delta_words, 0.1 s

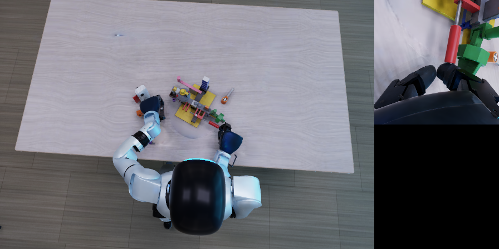R 152 964 195, -19 83 53, 26 -47 84, 0, tips -14 87 123, -12 93 121, -51 51 54. L -110 975 293, 34 94 2, -12 2 99, 50, tips 6 52 128, 6 112 134, 43 43 56. Camera 996, 0 97 23, 100 0 0

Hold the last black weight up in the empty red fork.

R tipaway 0t500500500i500500500m500500500 L right 7 up 23 near 17 tipaway 1 ccw 2 tipright 1 close 47t500500500m500500500
